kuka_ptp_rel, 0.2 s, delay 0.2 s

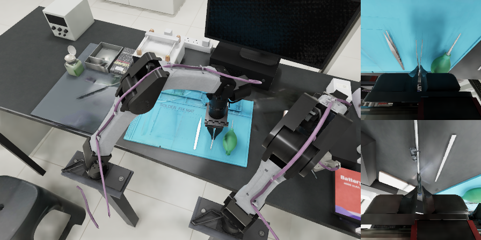R joints -25 104 69 -48 0 118, 342 -357 56, 11 -6 -99, -59 80 -11, 12. L joints -46 129 102 -62 1 -56, 265 -94 35, 0 -4 -100, 18 -98 3, 5. Camera -199 -146 783, 53 21 -82, 36 -93 0

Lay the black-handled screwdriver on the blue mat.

R: PTP_REL {A1 0.01, A2 0.14, A3 0.06, A4 0.01, A5 -0.10, A6 0.01}
R: GRIP(0.0)
L: PTP_REL {A1 0.01, A2 -0.09, A3 -0.18, A4 0.14, A5 -0.04, A6 -0.28}
L: GRIP(0.0)
